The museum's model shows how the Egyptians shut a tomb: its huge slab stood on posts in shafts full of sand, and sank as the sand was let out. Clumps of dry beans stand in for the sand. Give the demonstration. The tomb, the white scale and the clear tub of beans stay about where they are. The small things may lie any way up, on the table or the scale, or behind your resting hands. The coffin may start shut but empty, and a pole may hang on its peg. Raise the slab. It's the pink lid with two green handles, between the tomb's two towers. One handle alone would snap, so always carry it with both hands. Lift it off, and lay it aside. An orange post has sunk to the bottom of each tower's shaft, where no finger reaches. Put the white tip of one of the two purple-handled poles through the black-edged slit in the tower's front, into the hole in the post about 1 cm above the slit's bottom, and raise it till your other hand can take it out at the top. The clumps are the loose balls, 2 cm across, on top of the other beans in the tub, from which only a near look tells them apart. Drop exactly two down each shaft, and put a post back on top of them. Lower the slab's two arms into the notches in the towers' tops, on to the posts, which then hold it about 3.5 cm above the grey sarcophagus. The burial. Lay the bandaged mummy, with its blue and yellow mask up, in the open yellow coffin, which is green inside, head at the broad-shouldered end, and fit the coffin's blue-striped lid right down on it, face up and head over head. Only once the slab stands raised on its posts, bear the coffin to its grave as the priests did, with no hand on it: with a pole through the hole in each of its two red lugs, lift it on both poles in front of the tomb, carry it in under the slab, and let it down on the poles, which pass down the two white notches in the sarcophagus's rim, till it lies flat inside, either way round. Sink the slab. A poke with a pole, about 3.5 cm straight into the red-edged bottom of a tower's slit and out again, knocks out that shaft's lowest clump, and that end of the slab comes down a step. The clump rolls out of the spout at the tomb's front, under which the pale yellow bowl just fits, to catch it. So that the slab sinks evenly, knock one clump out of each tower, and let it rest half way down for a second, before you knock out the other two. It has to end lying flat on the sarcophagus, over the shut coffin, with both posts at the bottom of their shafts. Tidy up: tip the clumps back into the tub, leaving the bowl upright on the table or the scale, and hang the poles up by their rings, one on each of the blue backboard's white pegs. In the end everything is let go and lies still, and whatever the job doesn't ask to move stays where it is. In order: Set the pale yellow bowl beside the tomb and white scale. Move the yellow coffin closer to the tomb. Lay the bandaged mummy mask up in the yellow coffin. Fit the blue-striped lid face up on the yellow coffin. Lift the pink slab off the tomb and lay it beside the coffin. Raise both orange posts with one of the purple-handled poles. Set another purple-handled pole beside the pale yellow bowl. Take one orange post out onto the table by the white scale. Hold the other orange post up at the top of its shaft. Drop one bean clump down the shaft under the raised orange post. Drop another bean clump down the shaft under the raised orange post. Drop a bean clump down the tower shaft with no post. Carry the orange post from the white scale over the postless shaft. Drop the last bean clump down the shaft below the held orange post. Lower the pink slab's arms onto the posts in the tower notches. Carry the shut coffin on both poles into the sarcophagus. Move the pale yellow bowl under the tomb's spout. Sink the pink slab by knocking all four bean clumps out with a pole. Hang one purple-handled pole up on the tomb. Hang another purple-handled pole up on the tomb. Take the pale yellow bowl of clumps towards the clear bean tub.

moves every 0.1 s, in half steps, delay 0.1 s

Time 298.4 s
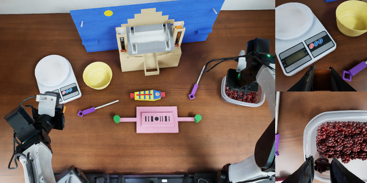C570 R583700325504599513598499479019 L423702308510564576599501485021

R501462503509518495500
R507462503509512493500
R507462503509508493500
R507462503511506494500
R507462503510504496500
